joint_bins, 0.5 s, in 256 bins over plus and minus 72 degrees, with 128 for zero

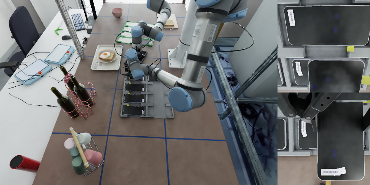R joints 24 -18 58 -88 106 -16, 423 167 98, -1 0 -100, 100 -1 -1, 11. L joints -43 -105 -94 -130 -128 -159, 443 280 86, -1 -35 -94, 100 -1 -1, 76. Camera 369 1127 995, 3 -58 -82, -100 -4 -1

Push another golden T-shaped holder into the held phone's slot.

128 130 125 129 128 128 30 128 128 128 128 128 128 105
